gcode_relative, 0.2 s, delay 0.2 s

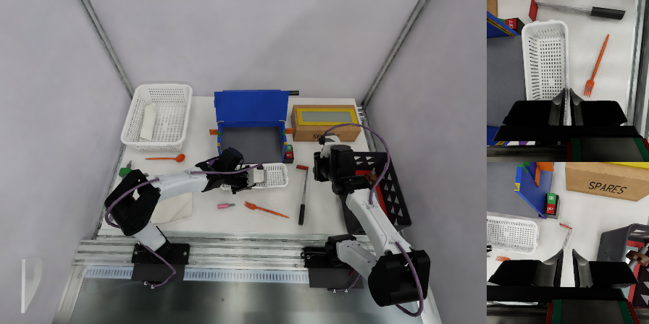R 290 -257 139, 75 14 -65, 18 -98 0, 18. L 243 -10 76, 14 -73 -67, -99 -5 -15, 7. Camera -171 2 960, 51 2 -86, 3 -100 0

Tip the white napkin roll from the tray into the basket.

T1 G91 G1 X0.0 Y0.0 Z0.0 A0.0 B0.0 C0.0 S17.0
T2 G91 G1 X-0.5 Y-0.1 Z-0.2 A0.0 B-0.2 C0.3 S0.0
